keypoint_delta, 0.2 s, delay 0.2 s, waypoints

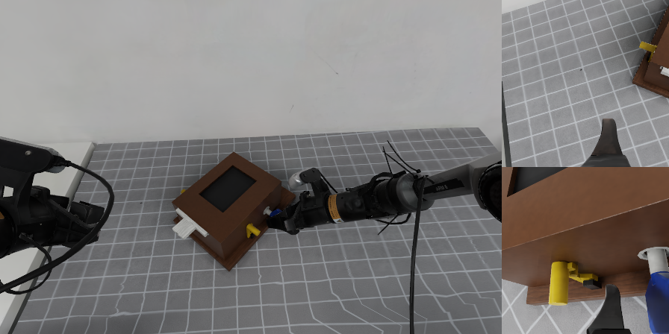R 44 547 325, -78 60 19, 56 52 64, 51. L -256 331 217, 5 76 65, 96 15 -24, 45. Camera 597, -2 75 66, 100 3 0

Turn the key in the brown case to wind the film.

R503501502498497497502503502 L500499501505502496496501500
